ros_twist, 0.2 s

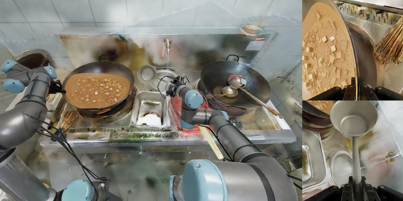R 574 -161 340, 85 17 -49, 52 -34 78, 16. L 602 591 246, 21 -44 -88, -35 80 -48, 8. Camera -75 -14 965, 63 -1 -77, -2 -100 0

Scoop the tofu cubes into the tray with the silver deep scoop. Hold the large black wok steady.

right_twist: {linear: {x: 0.186, y: 0.181, z: 0.140}, angular: {x: -0.77, y: -0.12, z: 0.93}}
right_gripper: {position: 0.000}
left_twist: {linear: {x: 0.000, y: 0.000, z: 0.000}, angular: {x: 0.00, y: 0.00, z: 0.00}}
left_gripper: {position: 0.000}
